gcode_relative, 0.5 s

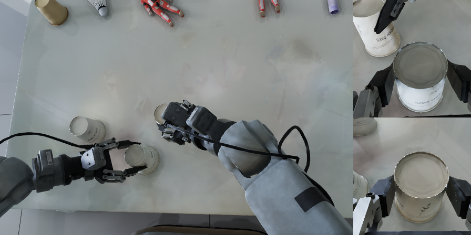R 367 47 62, 38 68 -62, 88 -48 0, 56. L 266 105 57, 29 -72 -63, -93 -37 0, 57. Camera 146 -200 851, 26 26 -93, 7 -97 -25

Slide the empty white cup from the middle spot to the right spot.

T1 G91 G1 X9.9 Y-107.3 Z-1.1 A0.2 B0.1 C-6.5 S54.4
T2 G91 G1 X35.5 Y-20.8 Z-0.1 A0.0 B0.0 C0.0 S54.9
